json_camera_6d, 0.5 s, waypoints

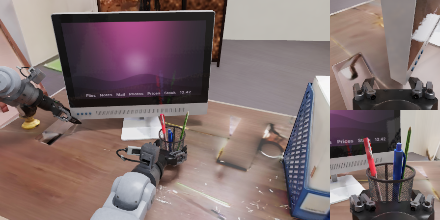R 31 110 866, 38 -29 88, 92 22 -32, 81. L -351 34 1025, 52 42 75, 61 44 -66, 73. Camera 637, 0 -83 -55
{"right": {"position": [0.031, 0.110, 0.866], "rotation": [0.097, -0.933, -0.346, 0.922, 0.215, -0.322], "gripper": 0.081}, "left": {"position": [-0.351, 0.034, 1.025], "rotation": [0.602, -0.798, 0.027, 0.608, 0.435, -0.664], "gripper": 0.073}}

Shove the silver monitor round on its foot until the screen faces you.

{"right": {"position": [0.031, 0.111, 0.866], "rotation": [0.096, -0.934, -0.345, 0.922, 0.214, -0.322], "gripper": 0.076}, "left": {"position": [-0.359, -0.007, 1.066], "rotation": [0.671, -0.740, -0.046, 0.561, 0.548, -0.620], "gripper": 0.070}}
